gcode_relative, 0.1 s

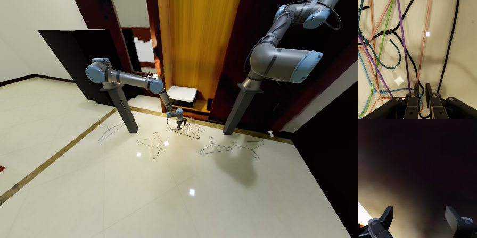R 149 -709 1064, 86 14 -49, 12 -99 -8, 87. L 24 10 49, 0 0 -100, -98 19 0, 14. Camera -891 -8 1075, 73 2 -68, 3 -100 0

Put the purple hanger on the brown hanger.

T2 G91 G1 X4.1 Y-4.2 Z0.9 A-0.1 B-0.1 C1.1 S14.9
